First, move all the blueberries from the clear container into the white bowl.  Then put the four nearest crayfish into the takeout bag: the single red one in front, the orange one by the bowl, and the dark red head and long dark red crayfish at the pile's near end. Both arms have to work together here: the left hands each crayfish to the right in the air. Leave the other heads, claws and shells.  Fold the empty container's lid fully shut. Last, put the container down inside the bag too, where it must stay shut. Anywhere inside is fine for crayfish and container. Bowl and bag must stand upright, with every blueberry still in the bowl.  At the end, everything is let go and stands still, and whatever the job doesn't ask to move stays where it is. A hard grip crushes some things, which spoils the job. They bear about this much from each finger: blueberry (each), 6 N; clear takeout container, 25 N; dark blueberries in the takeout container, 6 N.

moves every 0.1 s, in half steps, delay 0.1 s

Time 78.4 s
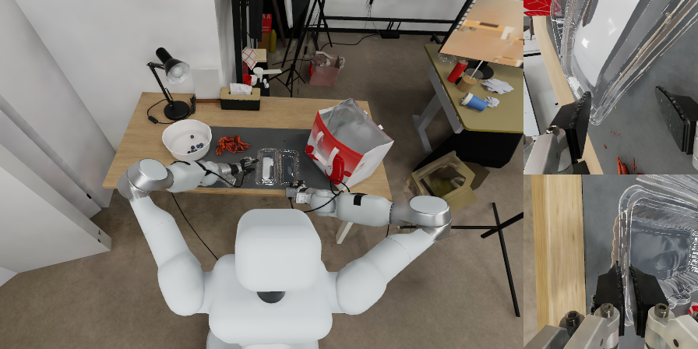C556 R540784430471565570503427568009e634689340 L502778455566549557463587467050e414675362

R503498502 L542478521
L524458511e496490495
Re493480507 L527422506e485472483
Re491478510 L540396501
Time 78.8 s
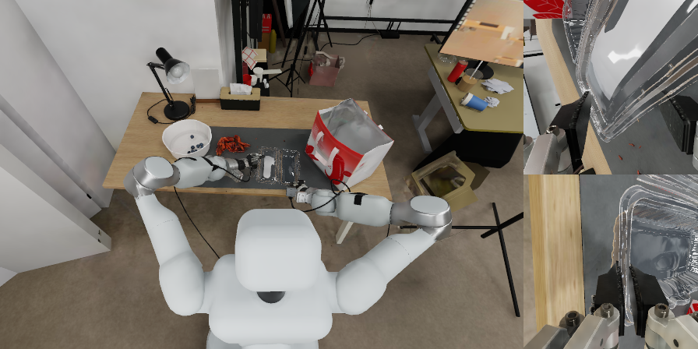C556 R540784430471565570503427569009e634689340 L509775458565550557463587466050e418674364

L575394503
L600410502
R500502500501500496500 L624454494e549500524
R499502502501500491500 L628488497e556526535
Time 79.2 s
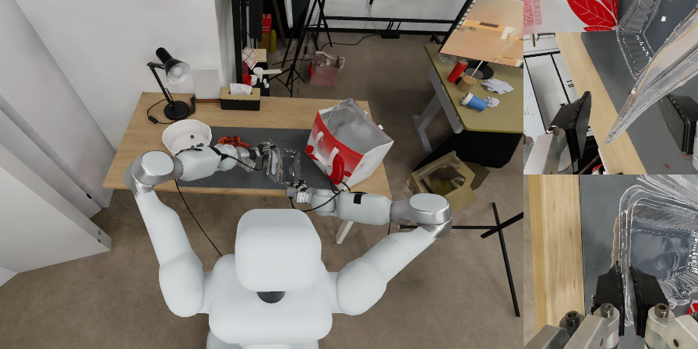C556 R540784430471565570503427569009e633686341 L521757459565550557464587466050e420666363

R497502501501500491500e476472525 L610530494
R498502499501500491500e473468525 L589550497
R501500498500500493500 L552548501
L532534502e514544514
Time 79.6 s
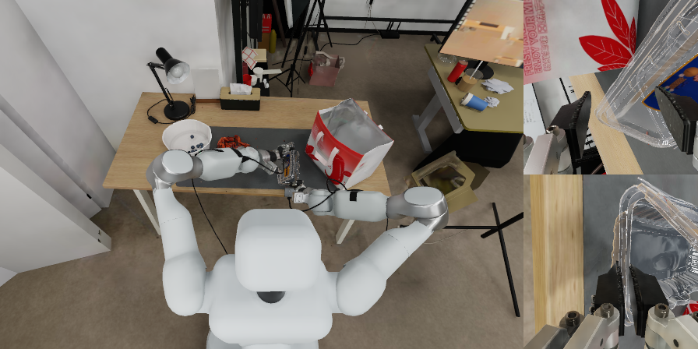C556 R540784430474566571499427568009e629682345 L543759458566549557463587467050e432672370

L511514505e498530506
Re491488506 L504506501
R501502498501500498514e490484508
R499502494501498498511
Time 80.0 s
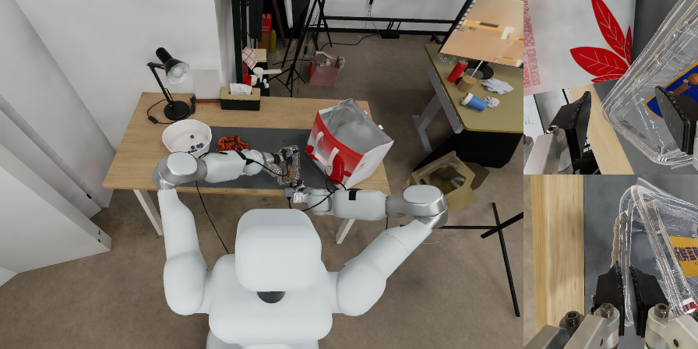C556 R540784430475566571499427568009e628681345 L547764458566549557463587467050e435677372

R503496485500500500508
R507486483
R513472470e508462477 L502514501e493524503
R516460458e513452466 L506530502e497538505
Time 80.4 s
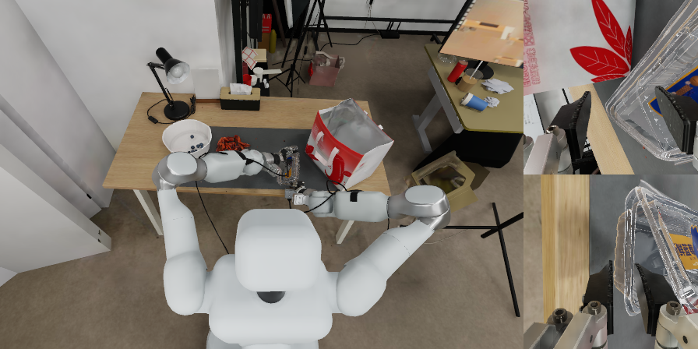C556 R541782427475566571499427568020e629679344 L547764459566549557463587467050e435678372

R513464463 L508544498
R511476473 L510544499
R506490487 L508534498
R505498496e487470505 L504526498e498530503
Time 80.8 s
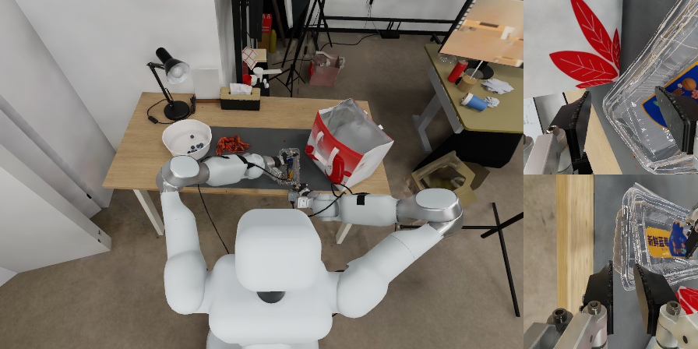C556 R542776421475566571498427568020e632673339 L549771459566549557464587467050e435685373

R504502501e479464513 L500520500e493530500
L500518500
R504500501 L500514500
L502510501
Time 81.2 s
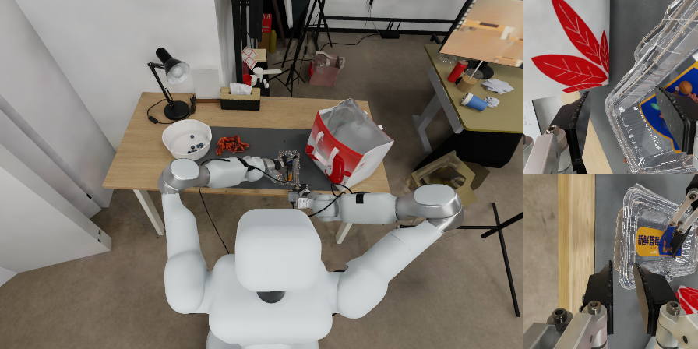C556 R542776420475566571498427568020e630669340 L549776459566549557464587467050e435689373

Re483474508 L503506499
Re483474508 L504502498e496510499
L502502497e496508499
hold
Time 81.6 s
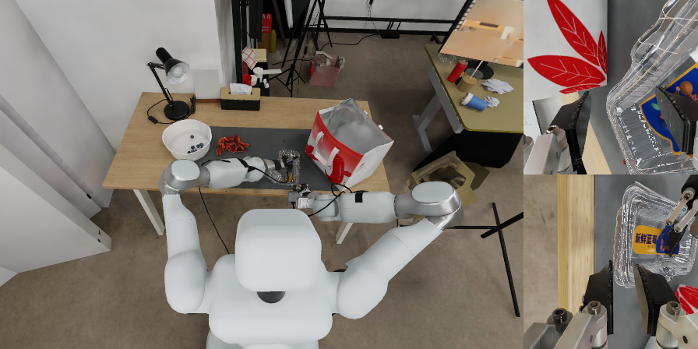C556 R543776420475566571498426568020e628667340 L549776459566549557463587467050e435691374

hold
hold
hold
hold
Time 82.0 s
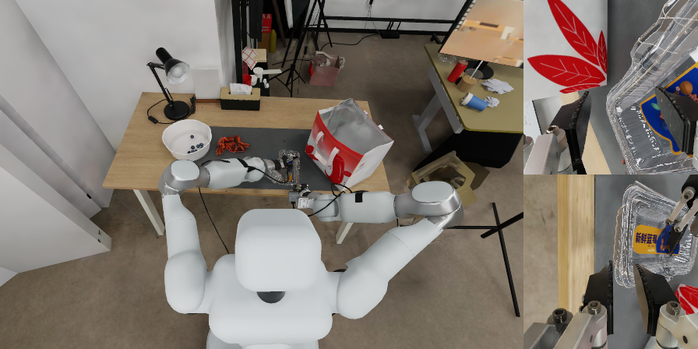C556 R543776420475566571499427568020e628667340 L549776459566549557464587467050e435691373

hold
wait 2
L495486497
L489470495
R501498503498506503510e487484508 L462446499494494498495
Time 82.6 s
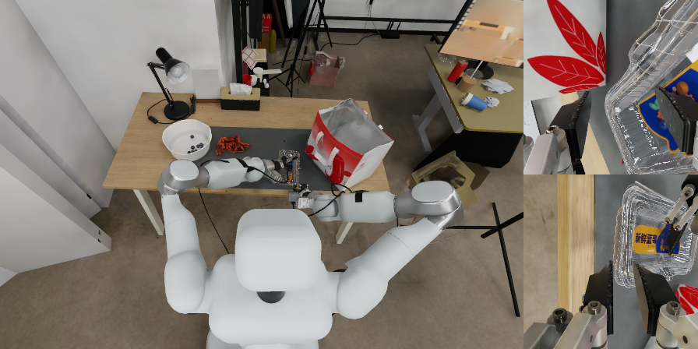C556 R543776420475566571498427568020e628666341 L548775458566550557463587466050e432690373

R503496507496510507510e484482509 L440434500488488497495
R504490515494522513507 L403440507480482494500e415478462
R510488524492536519500 L381454509472476491500e405492455
R507488526489540524500 L363464514469472489500
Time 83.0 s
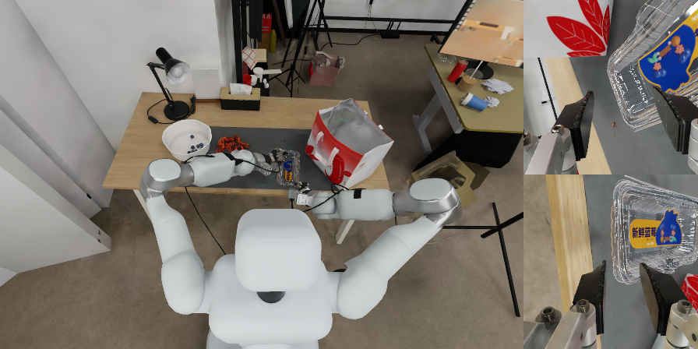C556 R543776421478567571509429570029e626665342 L536767458562554556468583455046e423684369

R507490526488542525500e487502515 L365464510469472489500
R509488530488544525500e479490520 L362466511471472490500
R508486532487542523500 L361470513471470490500
R508488534487544523500 L358476513471470490500e440514450
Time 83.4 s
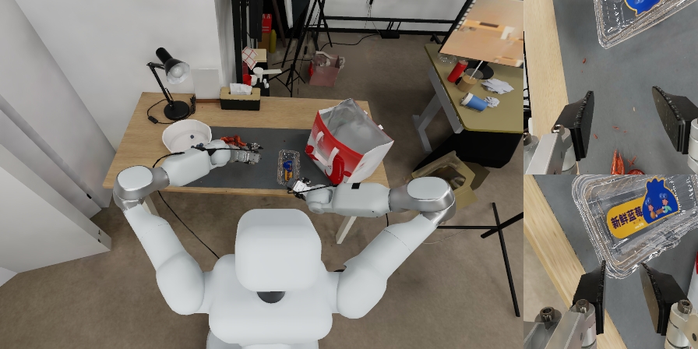C556 R546774426489572568548444567029e625667345 L504762459554565553488569428046e404682357

R508492532487546523500 L355476515471470490500e445520453
R508496532484548523500e474492524 L355482515472468488500
R507496533483548525500e470484523 L355484515472468491500
R512492539483550525500 L352490512472468491500
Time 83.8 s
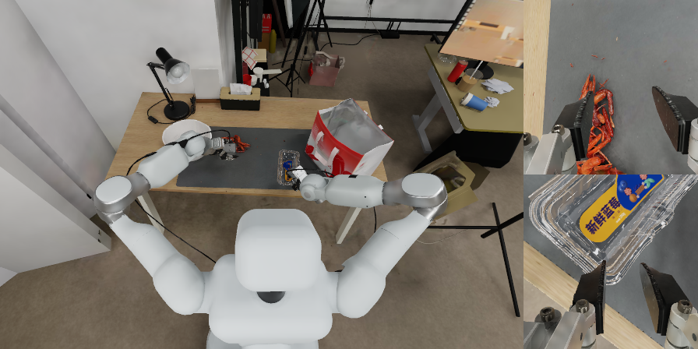C556 R547774431499580560577463551029e621668349 L475760460548573548509550414046e394684348

R512496539482552527500 L350490512473466489500e474518470
R509500540482552527500 L346498510473466489500e478524475
R510504538480552525500 L349500509473466489500
R511504537482548524500 L360504507477468492500
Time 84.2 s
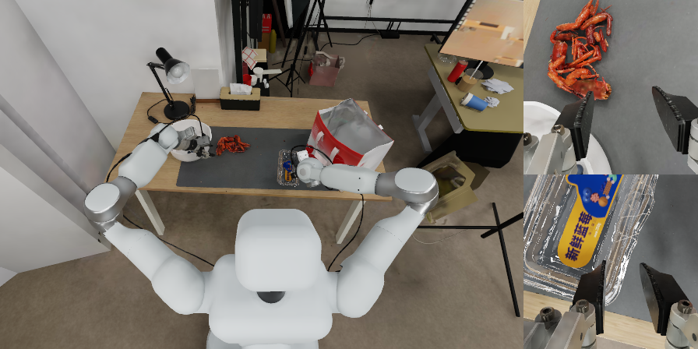C556 R549774437503588547597485522029e617669353 L446760460544580541532529410046e389687343

R510506536483544522500 L369504508480470491500
R508504527488532514500 L406508504484478494500
R508502520493520507500 L435506507492486497500
R503502509497508505500e508526503 L476500503497494498500e501512503
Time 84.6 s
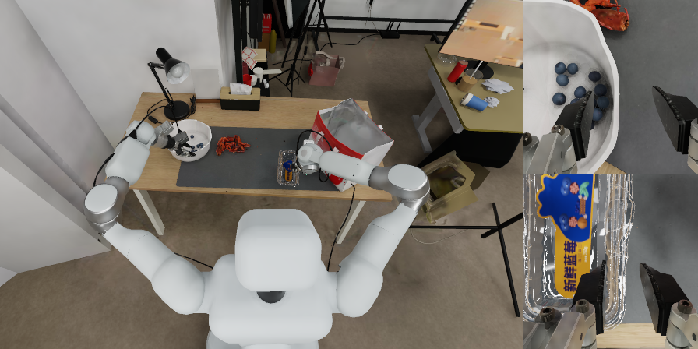C556 R551776442502593536600499496029e614671356 L424761460541583538549515414046e389688342

R503500507e510524499 L491498503e500512500
L501494503
L499496502
hold
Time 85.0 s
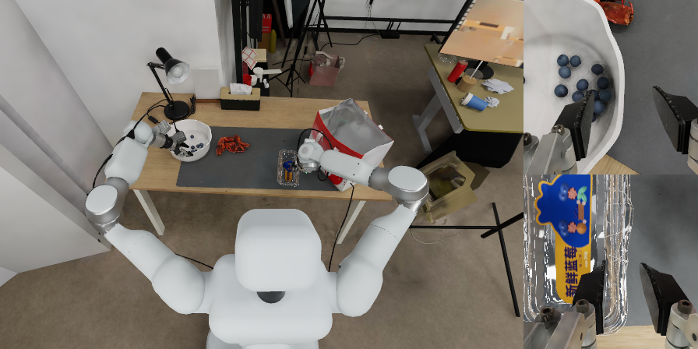C556 R551776443502594535600501493029e615674357 L422761461541583538550514415046e389689342

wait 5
R502506501 L504510508500500500494
R501512503 L511522512500500500494
R501522506 L521536519502502501488
R500528507499500497500e501534510 L524542521502502501489
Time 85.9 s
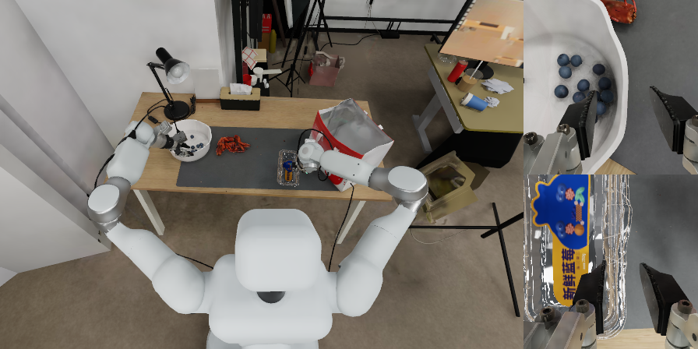C556 R552777444502594535600501494029e615675357 L423764462541583538550514415040e390690344

R501526506e502536508 L522538517500500500493
R496520502 L519532515
R502508501500500500494 L511516512500500500488
R500502500500500500494 L507508504500502500494
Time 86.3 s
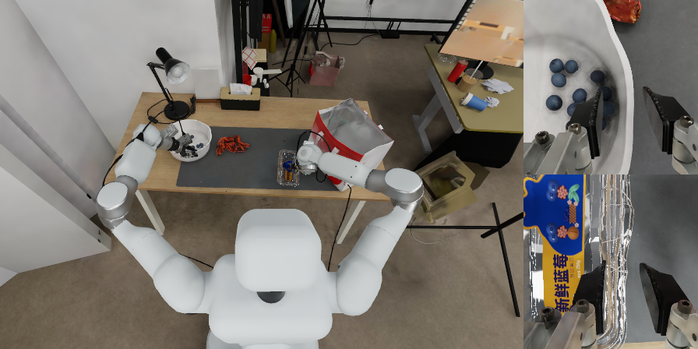C556 R552781445503594535600499494029e615680358 L426771465540583538550515415030e393693348

R498486499500500500488 L503500502501502498488
R496470499500500500488e509508494 L502502501500500500488
R493460500502500501488e512508493 L503500502500500500488
R489464498501500503491 L504498501500500500491
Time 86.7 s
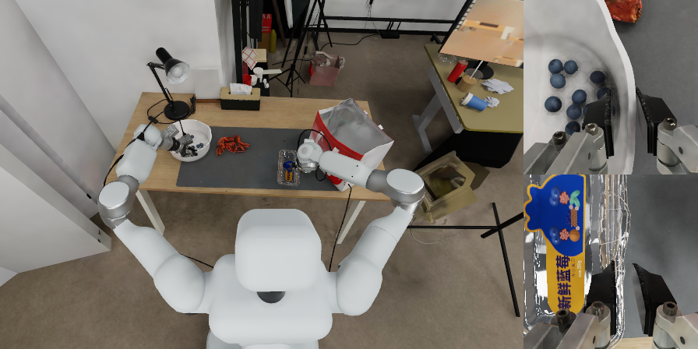C556 R552778445504594535600499493015e615680358 L426771466541583538550514414015e394693348

R492480497499500502493 L504498501500500500493
R496490502500500500494 L502500501500500500494
R498498499500500500495 L506500492500500500495
L510500485500500500495
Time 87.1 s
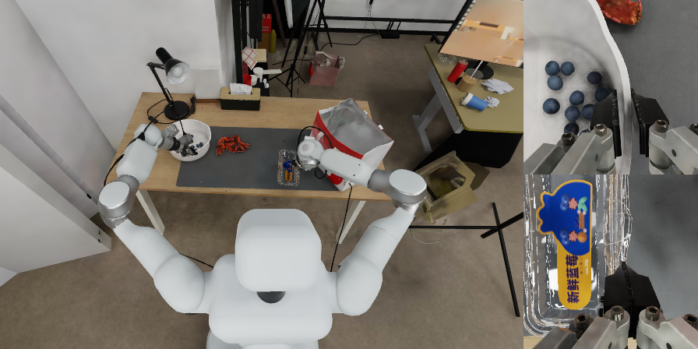C556 R552774445503594535600499493001e616680357 L427771466541583538550515415009e393693348

L517502471500500500504
Re504516501 L523502462
Re506518499 L529500454
R497502498500498500504 L530500455
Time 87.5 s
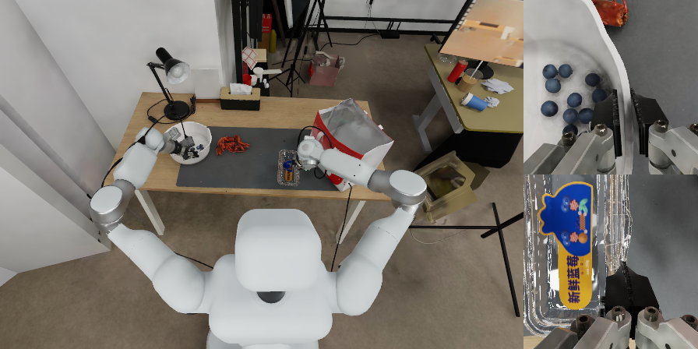C556 R551774445503594535600500493000e616681357 L430771461540583539550516415009e389693343

L532500456
L532500456e478510468
L527498463e482510473
L523500470
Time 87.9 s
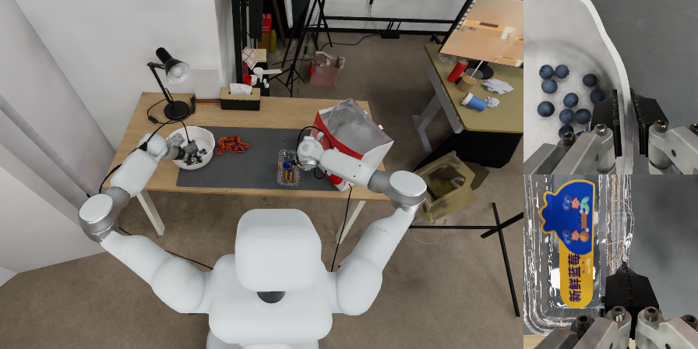C556 R551774445503594535600500494000e616682357 L434771454540583539550515415009e385693337

L512500482
Re503512499 L507502490
Re503512499 L502502497
hold
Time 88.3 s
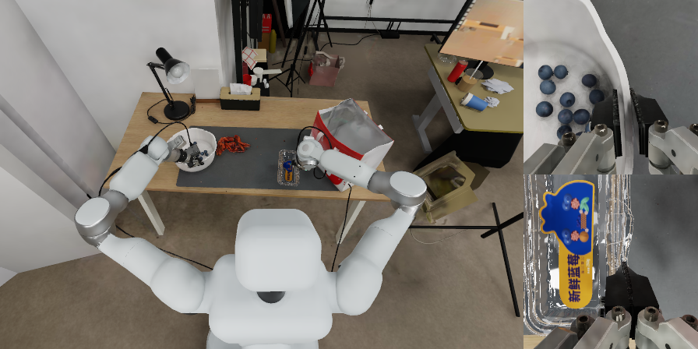C556 R551774445503594535600499494000e617683357 L437771450540583538550515415008e383693334

hold
hold
hold
hold
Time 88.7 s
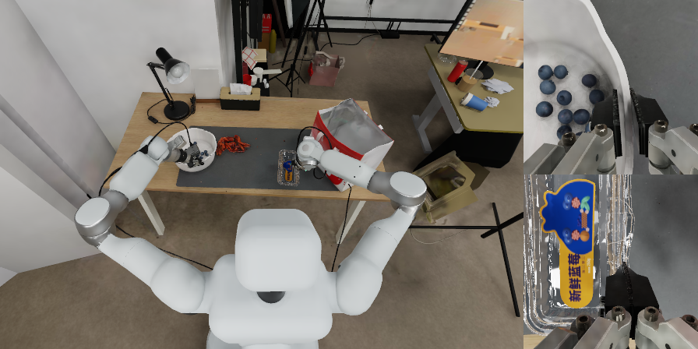C556 R551774445503594535600499494000e617683357 L437771450540583538550515415008e383693334

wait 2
R503504495500500500530 L502504497
R504506491499500502530 L505506496
R504506491499498502523 L505508496
R502506489499498502506 L508508496
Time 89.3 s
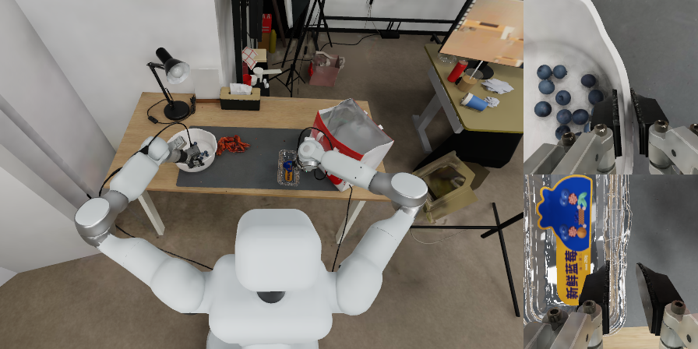C556 R552775444502594535600500494026e618684357 L437771450540583538550515415009e383693334

R502510494 L505504496500500500528
R500516500 L502502497500502500528
R502524508 L497500501500500500521
R502530511 L495498504500500500506
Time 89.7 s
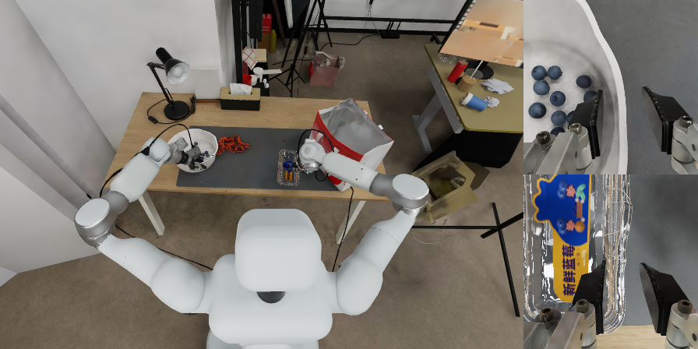C556 R552777443501594535600500495029e619685356 L438772448541583537549514414033e383694334

R502526508e496522507 L488484499
R500520507e497520505 L483470493
R498508506500500500494 L476450486
R498502503500500500494 L475440480504500501500
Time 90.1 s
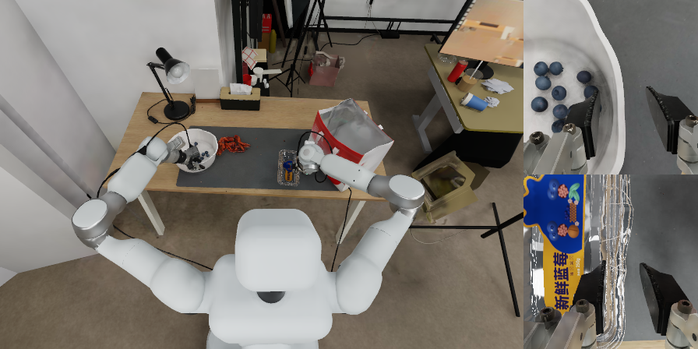C556 R552781444502594534600500495029e618688357 L436769446541583537549513414036e382693332

R497500501500500500488 L503442478515506503500
R499500502500500500488 L530452474524512504500
R499500502500500500488 L581458463537526506500
R499500502500500500491 L609460456549534506500
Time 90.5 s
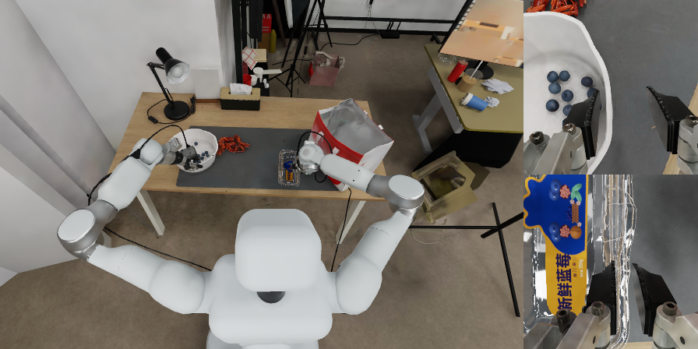C556 R552781444502594534600500495016e618688357 L438759441542579544544525414036e377691322

R497500501500500500492 L635462443552538506500
R498500499500500500495 L638464439553538507500
R500500500500500500495 L631464441550538507500
R500500500500500500504 L620468443544534506500
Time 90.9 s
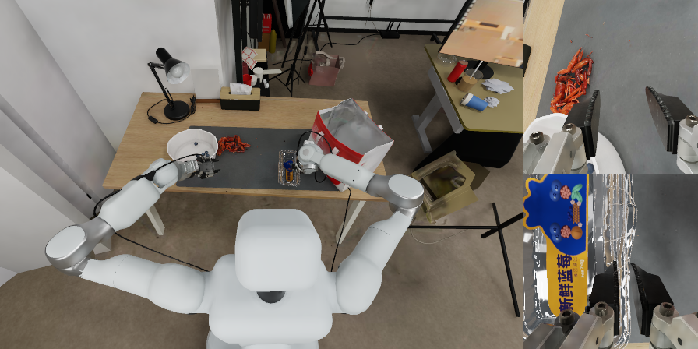C556 R552781445502594534600500495014e618688357 L463751432551562560520559422036e374693312

R500484500 L583478459532524502500
R497470501 L555488472519516501500e499514494
R496460502 L521494490509506501500
R494460501 L508492498
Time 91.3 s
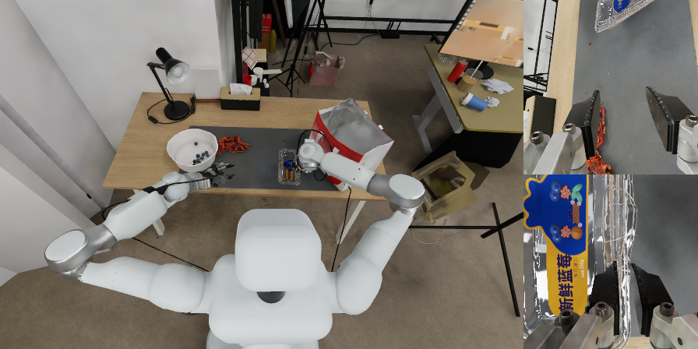C556 R552779444502594534600500495014e618687357 L477748425559551563508574433036e373695310

R497474501 L499494504
R499488502 L499496504
L499496504
L499496502
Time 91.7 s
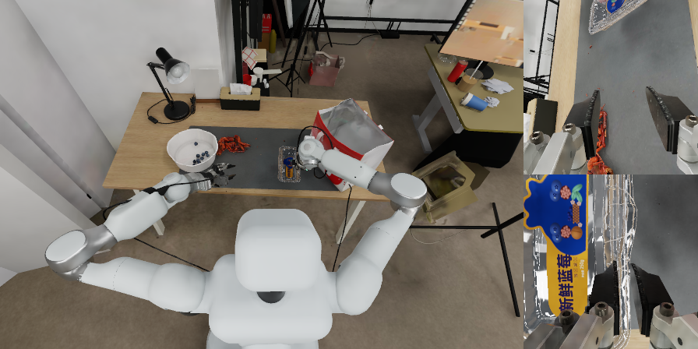C556 R551774445502594534600500495014e618685357 L478748424560550563507574434036e373695310

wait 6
R500484500506496499500
R502466501509492497500
R502426504518482495500
R503394507527474492500
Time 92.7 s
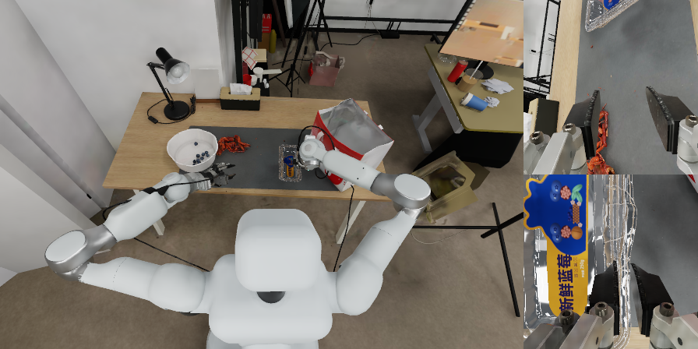C556 R552771445502593537600499498014e619684355 L478747424559550563507575434036e373695310

R506368506533470491500
R503360502533466491500
R510356507536466490500
R514356507536468490500
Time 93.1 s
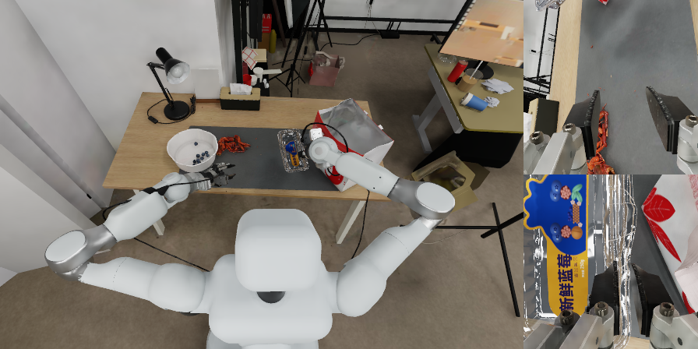C556 R554742447497581559597488520014e629676343 L478747424559550563507575434036e373695310

R522360507533470491500
R532360510533472491500e524410407
R549364514531476490500
R557364516530478491500
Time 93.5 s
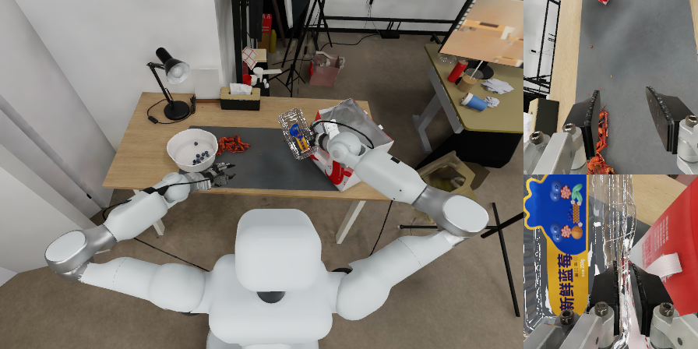C556 R558713448486565575589475538014e636665327 L478747424559550563507575434036e373695310

R575376521527484496500
R590386527524488497500
R609420532513500502500e516506458
R620446537506508506500
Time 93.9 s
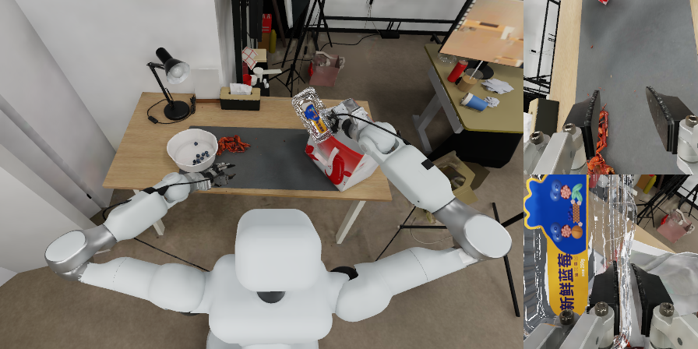C556 R572690452479552583583465543014e641664314 L478747424559550563507575434036e373695310

R636482541496516507500
R645506542489520509500
R638542535479520505500
R630568529473520501500
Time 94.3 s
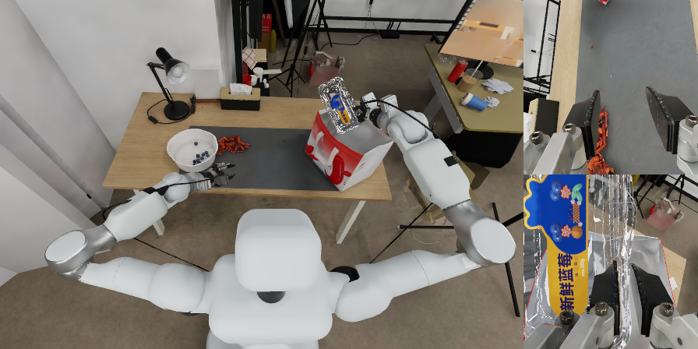C556 R594686459482553583588470538014e642664311 L478747424559550563507575434036e373695310

R601598515467516495500
R579620505462512492500
R545638494460506488500e439442562
R528644490460502485500
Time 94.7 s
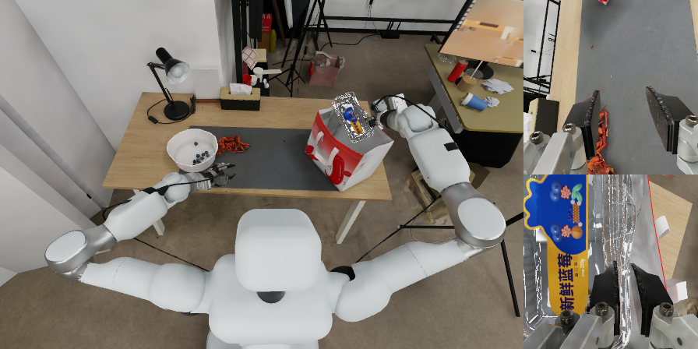C556 R614709462492573567591477536014e633653320 L478747424559550563507575434036e373695310

R514648490457498485500
R507650493456498490500e416490610
R499642502457496493500
R496636509458492491500
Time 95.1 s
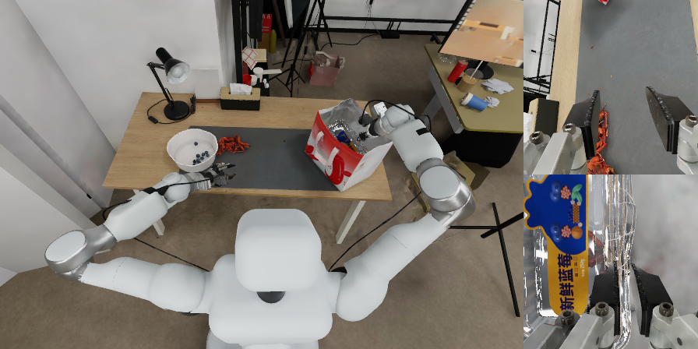C556 R614738460496591542588484544013e618649338 L478747424559550563507575434036e373695310

R494606516470494494500
R493576517479496498500
R501552513487498498500e449538555
R502544511492498497500e456528540
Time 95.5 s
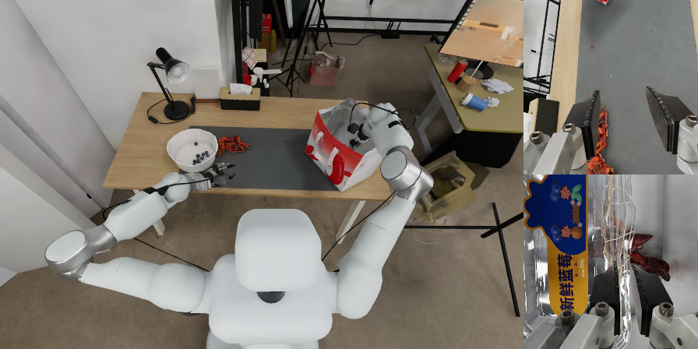C556 R611758461495598522586493551013e605659357 L478747424559550563507575434036e373695310

R508538506
R506534502
R502520501
R497508501e491498503
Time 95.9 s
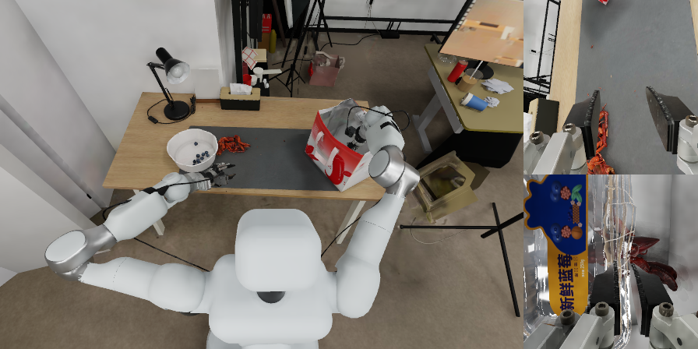C556 R611765462497598519585493551013e600663362 L478747424559550563507575434036e373695310

R499502502e491496503
hold
hold
hold
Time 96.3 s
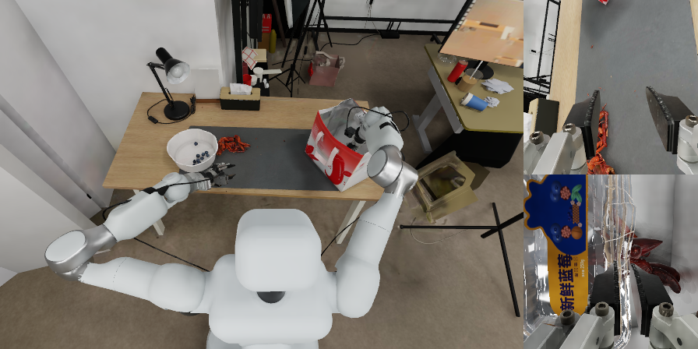C556 R611766462497598519585493551013e599663362 L478747424559550563507575434036e373695310

hold
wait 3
R500498500500500500519
R500498500500500500519
R500498500500500500514
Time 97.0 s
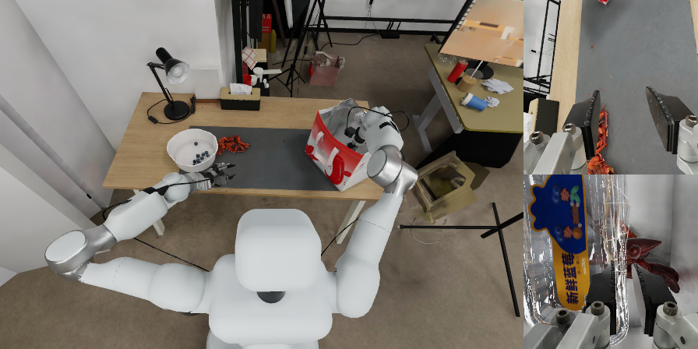C556 R611766462497598519585493552022e599663362 L478747424559550563507575434036e373695310

Re492494502
Re492494502
hold
R501484496
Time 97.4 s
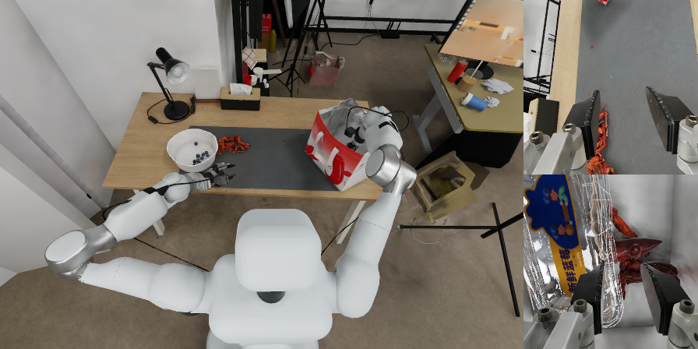C556 R611766462497598519585493552031e598662362 L478747424559550563507575434036e373695310

R502472494
R501444491506496502500
R502426487509492501500e500434464
R496406488522482503500e515414438
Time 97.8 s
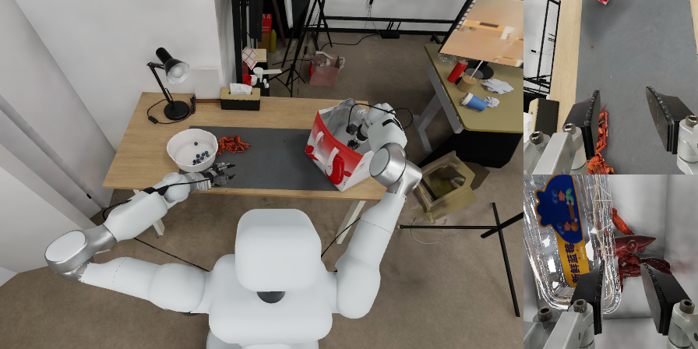C556 R611757461496598522584492554031e600656358 L478747424559550563507575434036e373695310

R493400488532472502500
R490390479538466504500
R487380477543464505500
R487374469543464507540e587468371
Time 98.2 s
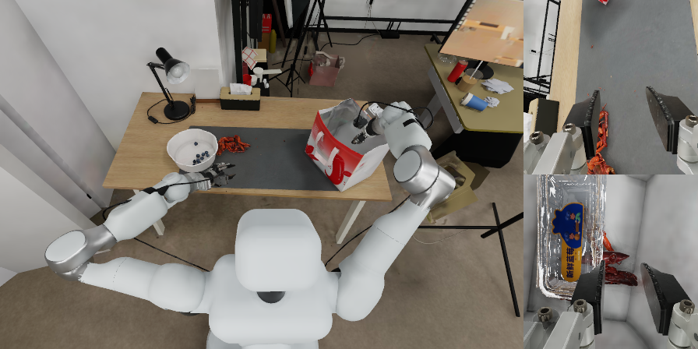C556 R610735460488589544571477567031e608641341 L478747424559550563507575434036e373695310

R490372464544466510540e594494371
R489382463537474513540
R494398459531480511539
R502436465519488508528e544518431
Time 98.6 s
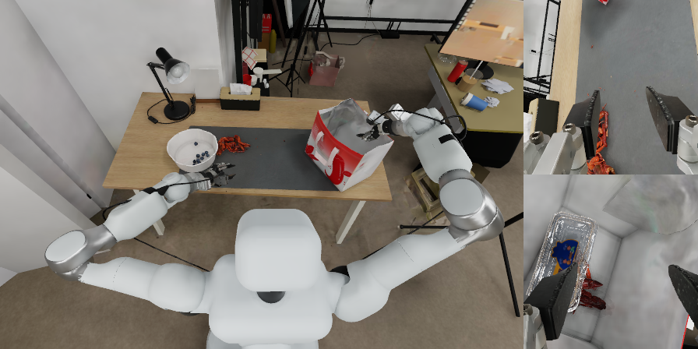C556 R609709454472572563557459572079e623638318 L478747424559550563507575434036e373695310

R505464472510496507515e533520455
R497484486504498505500
R499496494
R499506497
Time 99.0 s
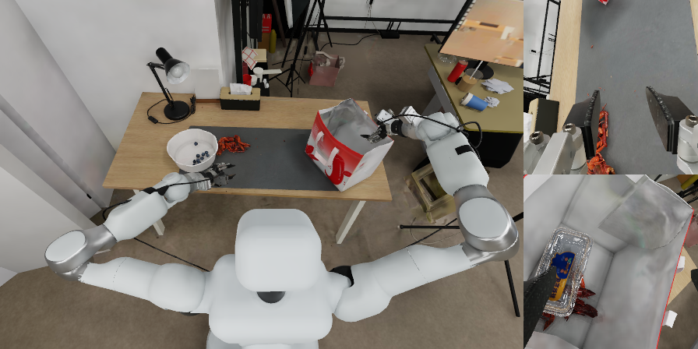C556 R609702449467566567555456571100e629641309 L478747424559550563507575434036e373695310

R501506498
R501506498
R501506498
R501504498
hold
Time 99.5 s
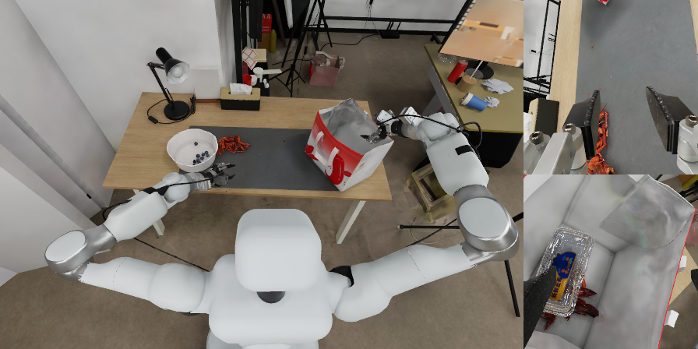C556 R609702449467566567555456571100e629641309 L478747424559550563507575434036e373695310

hold
hold
hold
hold
